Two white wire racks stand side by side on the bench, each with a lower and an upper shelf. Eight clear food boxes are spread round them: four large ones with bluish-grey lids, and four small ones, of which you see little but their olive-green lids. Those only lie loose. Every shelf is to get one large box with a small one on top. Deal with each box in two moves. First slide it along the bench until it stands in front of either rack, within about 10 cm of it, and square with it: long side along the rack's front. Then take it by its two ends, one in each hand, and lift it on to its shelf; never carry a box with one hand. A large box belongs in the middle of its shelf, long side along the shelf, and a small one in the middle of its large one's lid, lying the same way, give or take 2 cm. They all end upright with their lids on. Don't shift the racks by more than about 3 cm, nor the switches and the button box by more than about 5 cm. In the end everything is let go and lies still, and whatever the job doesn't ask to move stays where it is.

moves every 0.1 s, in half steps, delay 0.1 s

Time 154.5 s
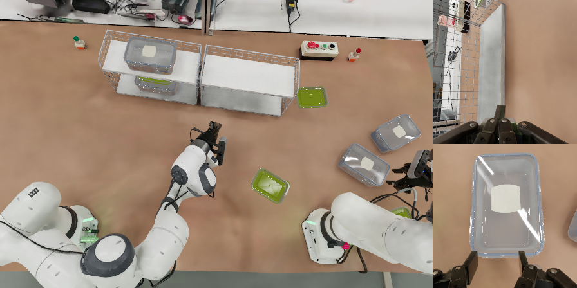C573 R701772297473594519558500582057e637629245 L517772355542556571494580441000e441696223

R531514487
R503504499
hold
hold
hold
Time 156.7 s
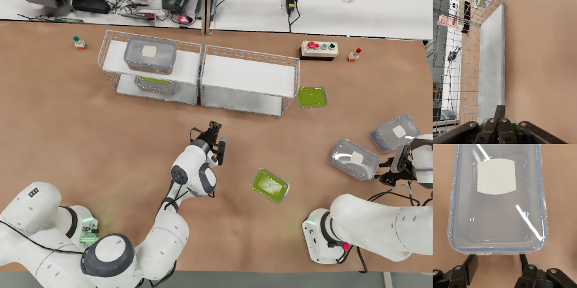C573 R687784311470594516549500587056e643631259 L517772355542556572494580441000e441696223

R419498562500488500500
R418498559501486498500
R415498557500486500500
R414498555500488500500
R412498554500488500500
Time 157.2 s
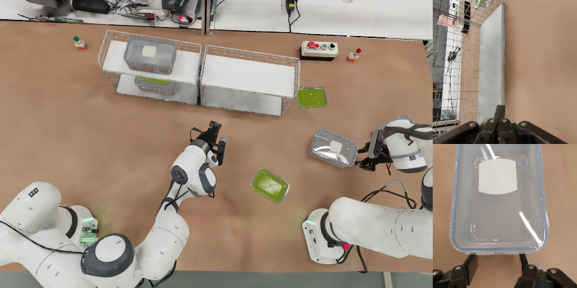C573 R666784326469594512537500593056e638630261 L517772355542556572494580441000e441696223

R411498551500486500500
R408500548500486500500
R411500547500486500500
R409502546500486500500
R406500544500488500500
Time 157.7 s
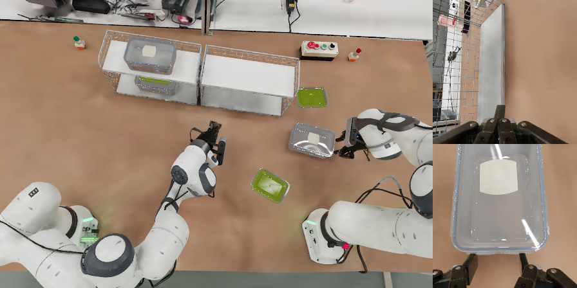C573 R643784338467594508524500597056e633631265 L517772355542556572494580441000e441696223

R406500539500488500500
R405500537500486500500
R403500531500488500500
R402500529500492500500
R400500521
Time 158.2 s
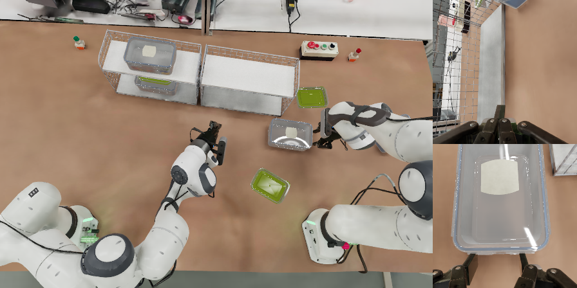C573 R618784346467594505513500599056e628632270 L517772355542556572494580441000e441696223

R399500518
R399500518
R398500515
R402500515
R408500514
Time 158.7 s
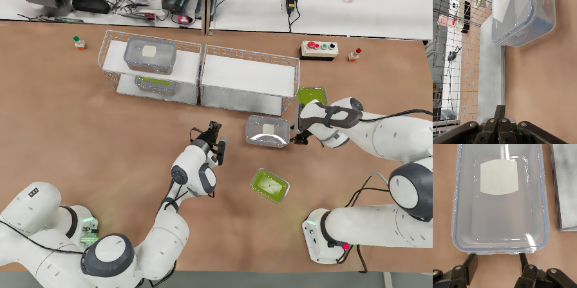C573 R592784349467594504513500599056e623633273 L517772355542556572494580441000e441696223

R424500513
R436500510
R456500507
R466500505
R492500503
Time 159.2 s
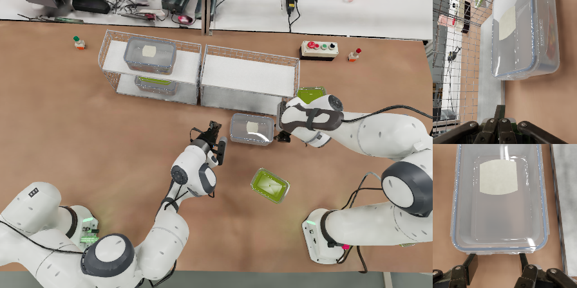C573 R578784351466594505513500599056e620634276 L517772355542556572494580441000e441696223

R512500499500502500500
R528496494500518504500
R532494490503534508500
R523490485504552513500
R514488482505564516500
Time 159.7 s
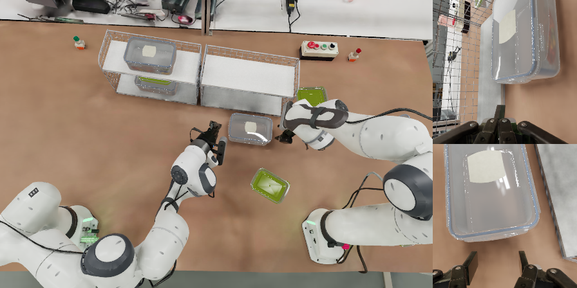C573 R584783350464592513537501593056e620633273 L517772355542556572494580441000e441696223

R509486482505568521500
R512484481503570521500
R513482480498572526506
R514480478498570526506
R509476478497568528507
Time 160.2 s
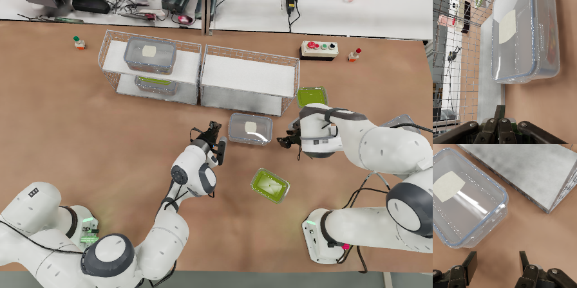C573 R587780345463585537584514552063e619631264 L517772355542556572494580441000e441696223

R506474479494568529500
R502470479489566530506
R498466477486564531500e513494439
R493464474483562534506e521496441
R490462475480562535500
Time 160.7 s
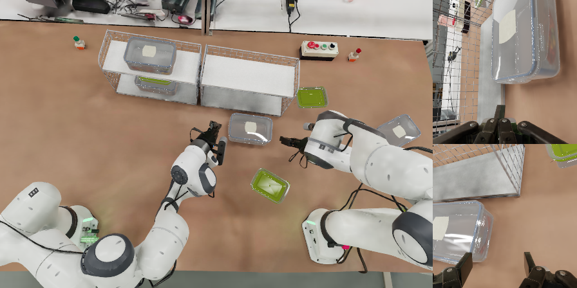C573 R589772340468580550590542491070e621630251 L517772355542556572494580441000e441696223

R487464478477560536507
R480466474473558536500
R473472473469554538507
R473478473468554540500
R472488477467552539508
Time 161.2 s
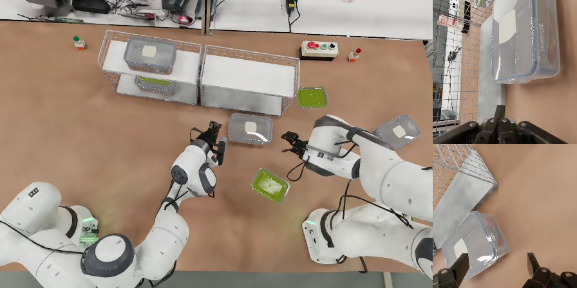C573 R584765334467582547552557437081e629629244 L517772355542556572494580441000e441696223

R471498478467552539500
R471508485465552538506
R474514489467552539500
R476522499467552539500
R478526504468554540500
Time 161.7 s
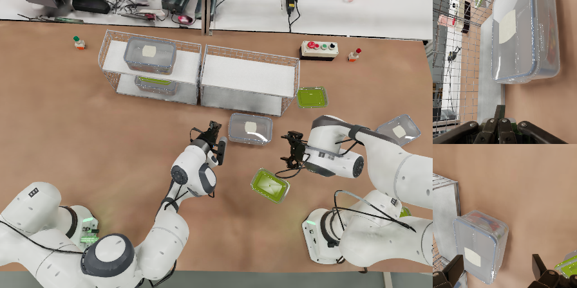C573 R578767330458582539493540409087e636629250 L517772355542556572494580441000e441696223

R479526514470554541500
R477524519474554543500
R479522528479550541500
R481520533482546540500
R485512526488530528500
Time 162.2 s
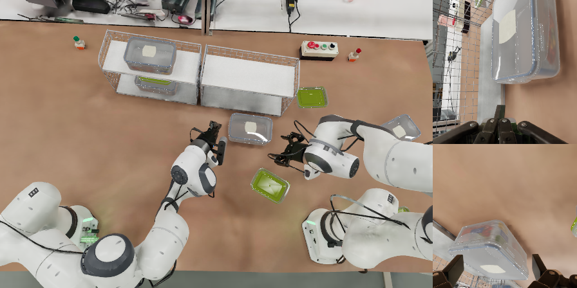C573 R574774335449574544441507420087e632630258 L517772355542556572494580441000e441696223

R490504515493516514500
R494498508497508505500
R495498504
hold
hold
